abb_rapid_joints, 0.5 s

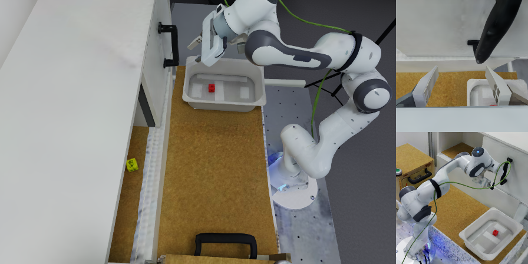R joints 29 -40 -44 -114 -20 125 35, 487 -251 436, 66 -1 -75, -2 -100 0, 79. Camera 452 422 1139, 0 -45 -89, -100 -3 2
MoveAbsJ [29.4,-39.8,-43.7,-114.2,-19.9,124.7,35.4], vmax, fine, tool0;
g_MoveTo 79.0;

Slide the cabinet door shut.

MoveAbsJ [28.8,-43.8,-48.6,-116.5,-20.6,128.9,29.9], vmax, fine, tool0;
g_MoveTo 79.6;
